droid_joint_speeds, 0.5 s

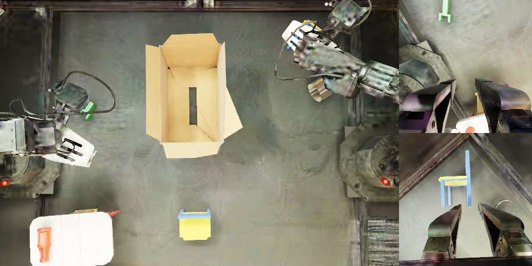R joints -37 1 31 -36 64 109, 280 -281 105, 41 -34 -85, -62 -78 1, 27. L joints 7 -27 37 0 85 -60, 21 284 177, 0 10 -99, -39 -92 -10, 27. Camera -11 -10 848, 10 1 -99, 1 -100 -1

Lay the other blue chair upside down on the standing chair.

[0.00, 0.00, 0.00, 0.00, 0.00, 0.00, 0.47, 0.74, 0.22, -0.02, -0.09, 0.05, 0.88, 0.38]
